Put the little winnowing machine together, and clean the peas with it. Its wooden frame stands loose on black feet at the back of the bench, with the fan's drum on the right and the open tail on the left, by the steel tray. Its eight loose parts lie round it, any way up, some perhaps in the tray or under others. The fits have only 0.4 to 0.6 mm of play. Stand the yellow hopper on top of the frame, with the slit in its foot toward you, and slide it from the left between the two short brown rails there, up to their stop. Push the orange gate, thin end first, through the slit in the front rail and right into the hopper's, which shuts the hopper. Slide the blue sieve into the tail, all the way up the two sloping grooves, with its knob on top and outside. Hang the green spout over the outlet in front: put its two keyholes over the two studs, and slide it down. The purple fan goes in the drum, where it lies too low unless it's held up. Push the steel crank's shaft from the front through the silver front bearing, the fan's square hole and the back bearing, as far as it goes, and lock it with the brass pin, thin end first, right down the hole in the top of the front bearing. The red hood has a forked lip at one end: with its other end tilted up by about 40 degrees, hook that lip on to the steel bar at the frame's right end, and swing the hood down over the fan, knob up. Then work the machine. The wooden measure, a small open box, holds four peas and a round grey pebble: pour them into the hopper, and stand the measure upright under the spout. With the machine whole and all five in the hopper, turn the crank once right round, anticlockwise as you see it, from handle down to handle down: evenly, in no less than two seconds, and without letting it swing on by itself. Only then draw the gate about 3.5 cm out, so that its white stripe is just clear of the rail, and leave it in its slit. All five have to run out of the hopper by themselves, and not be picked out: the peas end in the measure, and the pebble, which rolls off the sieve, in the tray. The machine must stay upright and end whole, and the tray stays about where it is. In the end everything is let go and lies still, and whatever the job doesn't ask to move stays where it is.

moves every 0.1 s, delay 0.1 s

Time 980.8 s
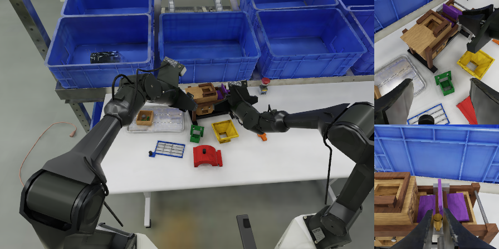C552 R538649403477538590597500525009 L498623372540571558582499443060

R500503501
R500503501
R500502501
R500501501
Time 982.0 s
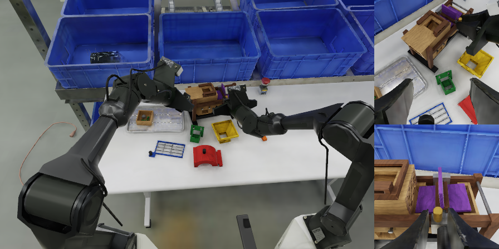C552 R538653403477539589597499526019 L496622371544569557579499439060

R500492503 L486496479509517492500
R500493503 L487497481509513491500
R503490492501501501500 L488502486504506492500
R506487482500500501500 L491506489500502494500
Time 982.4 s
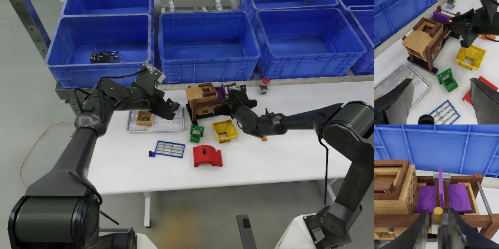C552 R538653403476539589597499526019 L488619366556560557570503428060

R498491471494496506500 L497506491498501495500
R490494466489492512500 L503505492497502495500
R482500462481489518509 L507504493496503495500
R479505458474487520509 L509504494496503495500
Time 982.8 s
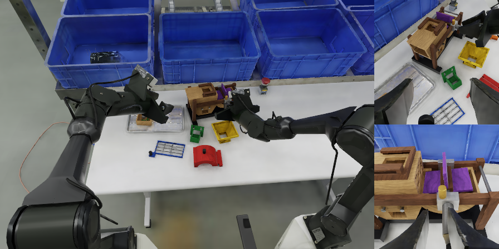C552 R538654394470545584595508530021 L485620365556558559570505429060

R483505463474490516512 L509504494495503495500
R490502469476494512508 L509504494495502495500
R493498476481497507505 L507504495496502495500
R494496481484499505500 L504504497497501496500
